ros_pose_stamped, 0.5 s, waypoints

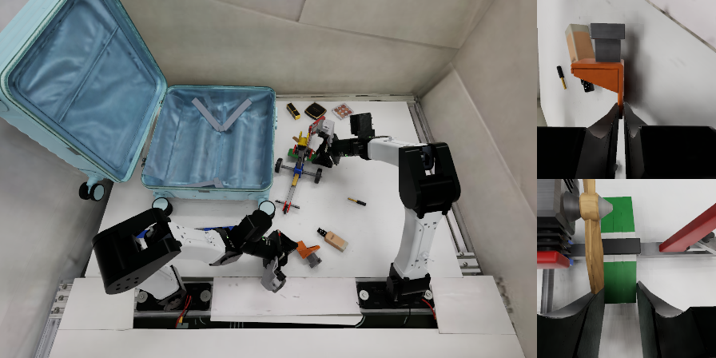R 451 -125 34, 28 82 -51, 94 -33 0, 32. L 132 -31 32, -11 -84 -53, -32 53 -78, 5. Camera -115 39 850, 51 0 -86, -1 -100 -1
right_pose: {position: {x: 0.4509, y: -0.1250, z: 0.0338}, orientation: {x: -0.708, y: -0.501, z: -0.405, w: 0.289}}
right_gripper: {position: 0.0318}
left_pose: {position: {x: 0.1317, y: -0.0307, z: 0.0319}, orientation: {x: 0.117, y: -0.866, z: 0.469, w: 0.128}}
left_gripper: {position: 0.0048}

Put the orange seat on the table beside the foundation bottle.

right_pose: {position: {x: 0.4510, y: -0.1252, z: 0.0336}, orientation: {x: -0.709, y: -0.501, z: -0.404, w: 0.289}}
right_gripper: {position: 0.0214}
left_pose: {position: {x: 0.1336, y: -0.0310, z: 0.0327}, orientation: {x: 0.118, y: -0.866, z: 0.471, w: 0.123}}
left_gripper: {position: 0.0181}
